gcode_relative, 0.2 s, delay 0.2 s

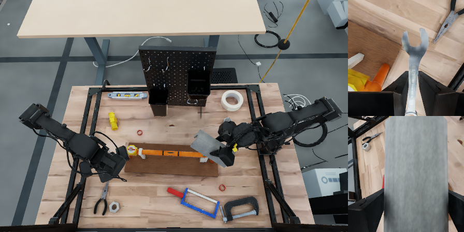R -59 -171 235, -1 71 -70, 87 -34 -35, 66. L -110 263 165, 1 0 -100, -38 92 0, 11. Camera -314 -31 1029, 45 2 -89, 0 -100 -3

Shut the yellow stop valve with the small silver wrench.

T1 G91 G1 X-1.0 Y-10.9 Z-4.0 A1.2 B2.0 C-2.3 S51.8
T2 G91 G1 X12.0 Y-1.9 Z1.6 A-0.3 B0.3 C6.8 S0.0
